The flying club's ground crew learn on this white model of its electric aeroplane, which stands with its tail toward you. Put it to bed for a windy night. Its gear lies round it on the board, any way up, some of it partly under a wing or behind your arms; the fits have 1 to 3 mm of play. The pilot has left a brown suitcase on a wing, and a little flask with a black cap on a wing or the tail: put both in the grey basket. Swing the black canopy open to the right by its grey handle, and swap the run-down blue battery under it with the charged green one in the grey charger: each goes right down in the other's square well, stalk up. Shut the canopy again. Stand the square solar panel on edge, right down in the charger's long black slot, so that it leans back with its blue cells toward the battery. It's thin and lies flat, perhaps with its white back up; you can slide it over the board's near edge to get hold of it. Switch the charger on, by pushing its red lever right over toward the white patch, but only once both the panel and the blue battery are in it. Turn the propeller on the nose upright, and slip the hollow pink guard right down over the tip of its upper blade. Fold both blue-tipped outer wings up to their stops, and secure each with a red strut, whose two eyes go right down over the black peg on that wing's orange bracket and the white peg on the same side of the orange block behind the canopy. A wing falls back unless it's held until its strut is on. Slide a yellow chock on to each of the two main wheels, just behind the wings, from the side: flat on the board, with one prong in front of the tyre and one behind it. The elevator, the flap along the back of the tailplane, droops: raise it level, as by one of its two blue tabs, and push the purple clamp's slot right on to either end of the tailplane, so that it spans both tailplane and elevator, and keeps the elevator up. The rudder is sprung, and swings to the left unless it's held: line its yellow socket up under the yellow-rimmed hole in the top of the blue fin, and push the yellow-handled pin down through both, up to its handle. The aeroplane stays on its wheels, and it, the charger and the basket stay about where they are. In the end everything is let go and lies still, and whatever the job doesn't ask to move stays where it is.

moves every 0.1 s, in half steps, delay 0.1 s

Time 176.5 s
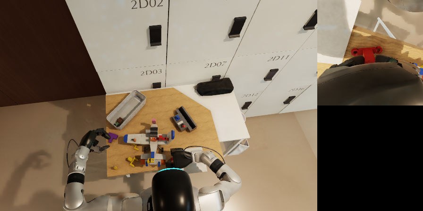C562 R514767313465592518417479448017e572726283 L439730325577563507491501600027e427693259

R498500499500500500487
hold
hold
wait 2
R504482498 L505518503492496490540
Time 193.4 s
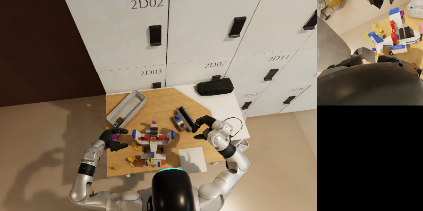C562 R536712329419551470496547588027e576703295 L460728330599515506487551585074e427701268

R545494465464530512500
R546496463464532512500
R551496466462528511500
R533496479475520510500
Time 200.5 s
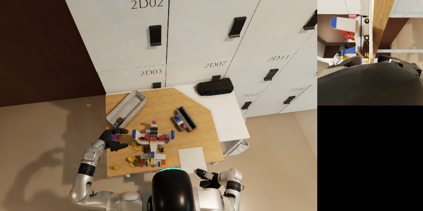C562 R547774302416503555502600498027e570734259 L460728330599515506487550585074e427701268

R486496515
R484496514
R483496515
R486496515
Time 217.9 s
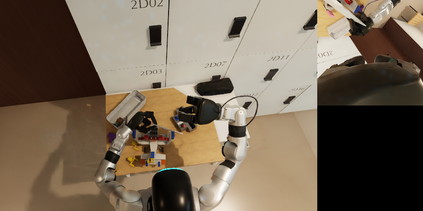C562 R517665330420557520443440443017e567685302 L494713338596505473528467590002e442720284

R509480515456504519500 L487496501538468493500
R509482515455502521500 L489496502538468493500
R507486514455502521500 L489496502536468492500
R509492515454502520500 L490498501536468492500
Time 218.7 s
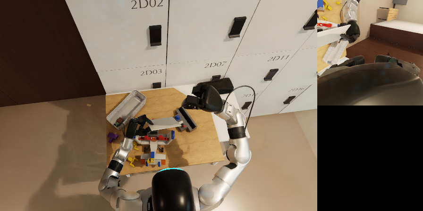C562 R520662337410544497457411488017e571688299 L490713340599499512491432573002e444728278

R509508515456504519500
R509512515455504521500
R509524515455504521500
R509530515455504521500
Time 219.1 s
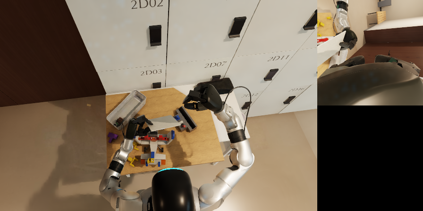C562 R521665340406533490466407515017e574690297 L490713340599499515489430571002e445729277

R507548514459502519500
R508560513465504518500
R506556509474502514500
R506556506481502511500
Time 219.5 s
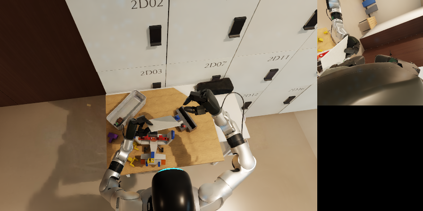C562 R523676343403521485475411539017e577695295 L490713339599499515489430570002e445729277

R505562508481502511500
R503572507481502511500
R502548504487502508500
R502548504488502507500
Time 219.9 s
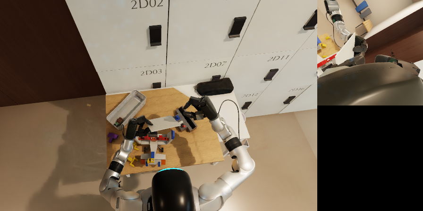C562 R523688344402513484481416551017e577700293 L490713339599498515489430570002e445729277

R506558506485502509500
R505576508482502510500
R506550506488502507500
R506544506491502506500
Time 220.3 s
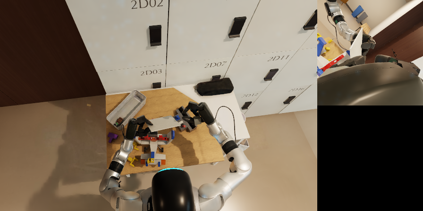C562 R524700345402507484485422560017e576706293 L490713339599498515489430570002e445729277

R506542506491502506500
R506546506488502507500
R506536506490502505500
R506528506492502505500
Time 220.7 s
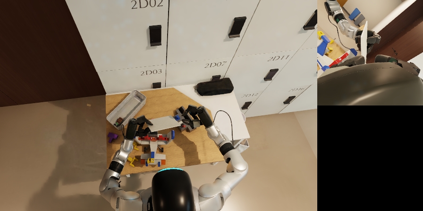C562 R524708346401503484487426566017e575710293 L490713339599498515489430570002e445729277

R504522505495502504500
R505516503495502504500
R503514502
R503514502497502505500
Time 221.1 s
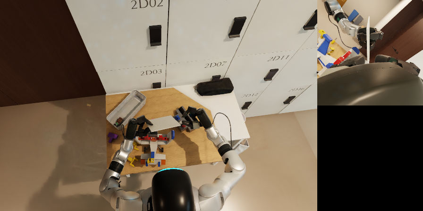C562 R525713346401501485489429569017e574713293 L490713339599498515489430570002e445729277

R503514502498502503500
R503514502496502502500
R503508502
R503502502
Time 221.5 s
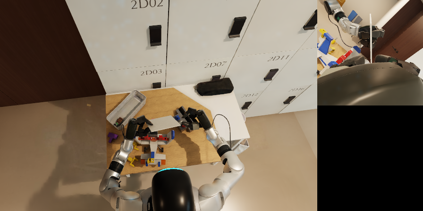C562 R525715347401499486490430571017e573714293 L490713339599498515489430570002e445729277

hold
hold
hold
hold
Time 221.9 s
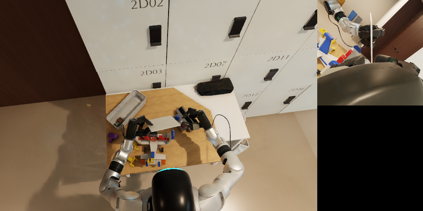C562 R525716347401499486490431572017e573715293 L490713339599498515489430570002e445729277

R486498500503498502500
R469498499
R458500499504498501500
R459498497
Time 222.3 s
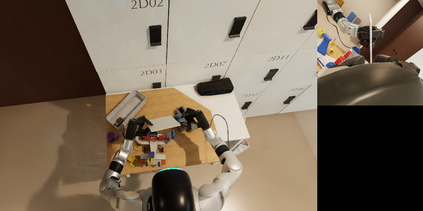C562 R522716347401497486492430571017e571715294 L490713339599498515489430570002e445729277

R466498497504496501500
R472496496
R476496496
R478496497
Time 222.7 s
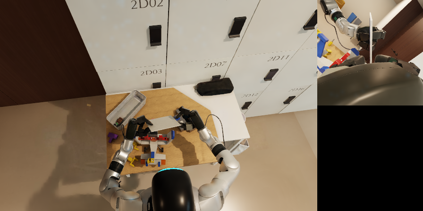C562 R517716346401497485491429570017e570716295 L490713339599498515489430570002e445729277

R481496497
R481496497
R481496497
R477496495
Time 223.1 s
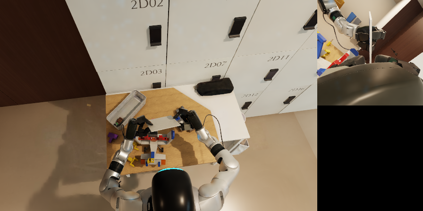C562 R515716346401497485492429570017e569716296 L490713339599498515489430570002e445729277

R483496496
R488496497
R492496497
R494494498
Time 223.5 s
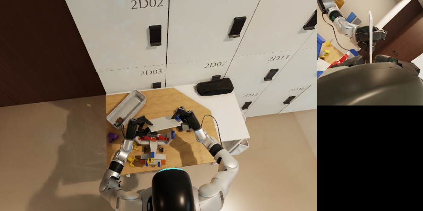C562 R513716346401497485492429570017e569716296 L490713339599498515489430570002e445729277

R494494498
R494494498501500498481
R497496498501500498481
R498498499501500498489
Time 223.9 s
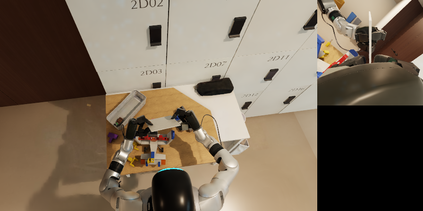C562 R512716346401497485491429570008e569716296 L490713339599498515489430570002e445729277

hold
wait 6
L500500500500500500522
L499500502500500500522
L499500502500500500517
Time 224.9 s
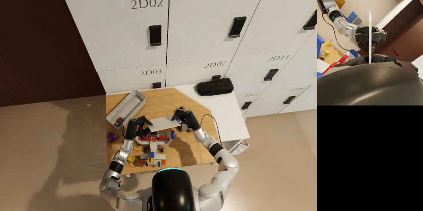C562 R512715346401498485491429570002e569716296 L490713339599498515488430570006e445729277

L500500500500500500512
L500500500500500500509
L500500500500500500507
L500500500500500500506
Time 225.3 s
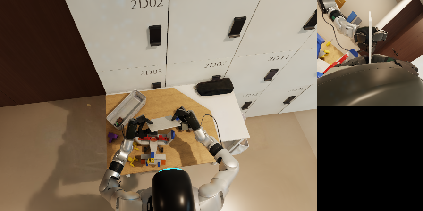C562 R512715346401498485491429570002e569716296 L490713339599498515488430570015e445729277

L500500500500500500505
hold
L479500499
L458500494
L436500492
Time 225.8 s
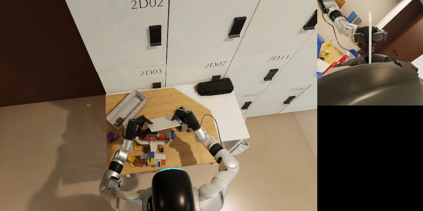C562 R512715346401498485491429570002e569716296 L488713339599499514489430570016e444729277

L427498491
L434498491
L443498492
R510510507488510504500 L464498496
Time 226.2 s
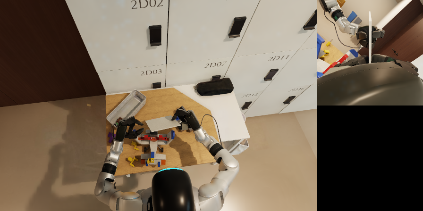C562 R512715346401498485491429570002e569716296 L478714337599499514489430571016e441727274

R523520512477520506500 L481498500
R531526518467526510500 L493500500
R533526519466528511500 L494500501
R531528518465530513500 L494500501
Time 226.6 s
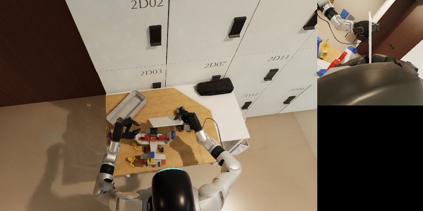C562 R516718348400494496501438578002e571716294 L475713337599498514489430570016e440727273

R531528518466530511500 L494500501
R533528519465530510500 L496500499
R533528519465528510500
R536530518465530510500
